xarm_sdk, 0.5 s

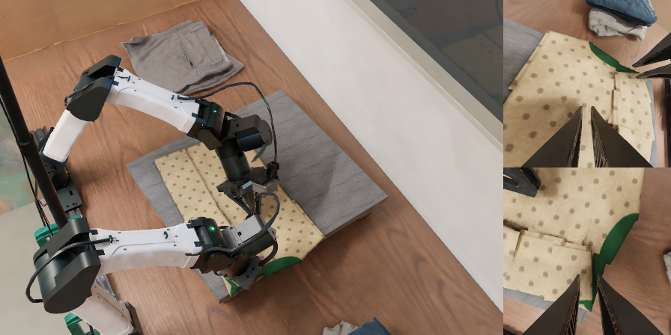R 294 -233 114, 37 18 -91, 42 -91 -1, 24. L 373 -116 117, 4 -68 -73, -90 -34 27, 12. Camera 26 -756 1221, 29 54 -79, 88 -47 0
right.set_servo_cartesian([293.7, -233.1, 113.6, -179.3, -24.4, 24.7])
right.set_gripper_position(213)
left.set_servo_cartesian([373.0, -116.2, 116.9, 160.0, -38.6, -56.5])
left.set_gripper_position(107)

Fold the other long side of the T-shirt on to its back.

right.set_servo_cartesian([301.3, -228.9, 111.3, -179.5, -23.8, 25.4])
left.set_servo_cartesian([376.4, -127.0, 101.2, 153.6, -36.9, -50.5])
left.set_gripper_position(108)
